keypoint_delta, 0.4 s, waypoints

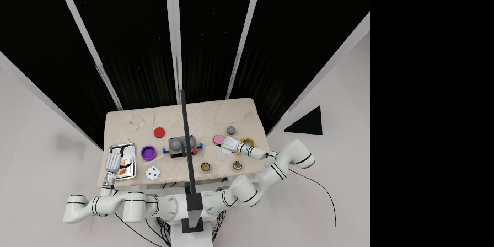R 236 1157 496, -8 100 -1, -90 -7 42, 73, tips -21 77 135, -33 136 151, -43 76 115, -55 77 96, -72 81 90. L -358 1115 440, 64 53 55, -5 -69 72, 103, tips 16 62 144, 27 151 152, 28 82 89, 43 83 79, 60 85 70. Camera 1340, -2 86 51, 100 2 0

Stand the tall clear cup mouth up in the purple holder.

R477463502366492501417434483t500500500i500500500 L577503531556420447573416465t500502499i501497501
